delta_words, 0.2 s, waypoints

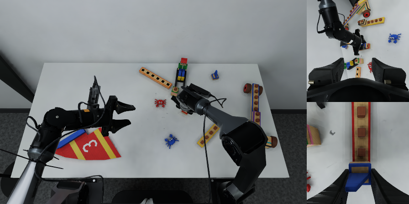R 165 836 364, 15 96 22, 86 -2 -51, 30. L -76 602 234, 81 52 29, -29 77 -58, 53. Camera 884, 1 91 42, 100 -1 0

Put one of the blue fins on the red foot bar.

R right 2 down 6 near 3 tipaway 0 close 14 L right 0 close 1
